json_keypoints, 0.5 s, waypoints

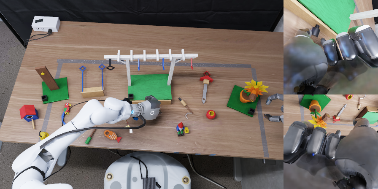R 399 -424 280, 12 51 -85, -95 30 5, 42, tips -49 -140 237, -46 -189 237, -20 -146 137, 1 -146 132, 19 -154 122. L 485 9 40, 64 5 -77, 7 -100 0, 33, tips -35 149 233, -35 191 234, -8 146 136, 12 148 131, 31 153 121. Camera 26 25 1133, 43 2 -90, 5 -100 0
{"right": {"points": [384.2, -485.3, 381.9, 428.3, -433.0, 278.5, 368.8, -414.4, 281.4], "thumb": [-49.2, -139.6, 236.8], "index": [-45.9, -189.3, 236.6], "middle": [-20.3, -145.7, 137.1], "ring": [0.6, -146.2, 131.6], "little": [19.5, -153.7, 122.0]}, "left": {"points": [408.0, 3.7, 131.8, 486.8, -17.0, 39.9, 483.1, 35.6, 39.9], "thumb": [-34.6, 149.3, 232.6], "index": [-34.8, 191.5, 234.3], "middle": [-7.8, 146.1, 136.1], "ring": [12.4, 147.8, 130.6], "little": [31.0, 153.5, 120.7]}}

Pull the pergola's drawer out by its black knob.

{"right": {"points": [384.1, -485.4, 381.7, 429.0, -433.3, 278.3, 367.9, -414.2, 281.2], "thumb": [-49.2, -139.7, 236.8]}, "left": {"points": [419.7, 4.8, 117.6, 498.5, -16.5, 25.6, 494.6, 37.2, 25.6], "middle": [-7.9, 146.2, 136.1], "ring": [12.5, 147.8, 130.6]}}
